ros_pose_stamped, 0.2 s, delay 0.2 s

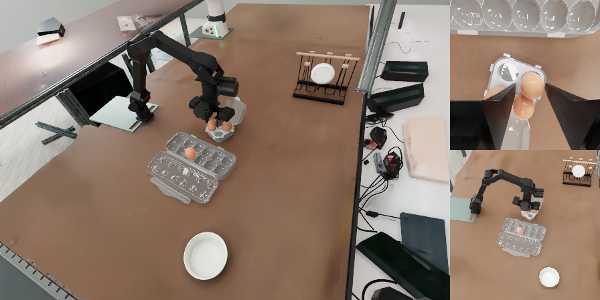R 366 25 61, -5 -8 -100, -99 13 4, 49. Camera 752 -531 651, -35 56 -75, 90 42 -11
pose: {position: {x: 0.3656, y: 0.0249, z: 0.0605}, orientation: {x: 0.660, y: -0.750, z: 0.013, w: 0.047}}
gripper: {position: 0.0493}

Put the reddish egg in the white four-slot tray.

pose: {position: {x: 0.3657, y: 0.0257, z: 0.0711}, orientation: {x: 0.660, y: -0.750, z: 0.012, w: 0.049}}
gripper: {position: 0.0486}
